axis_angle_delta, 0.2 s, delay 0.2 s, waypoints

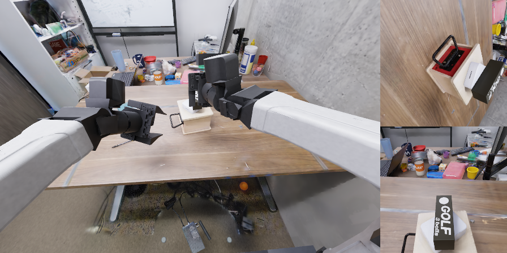R 489 -34 247, 94 11 -34, 10 -99 -4, 74. L 406 115 207, 68 -30 -67, 61 -27 74, 69. Camera 71 42 542, 69 -5 -73, -8 -100 -1

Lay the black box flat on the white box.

done
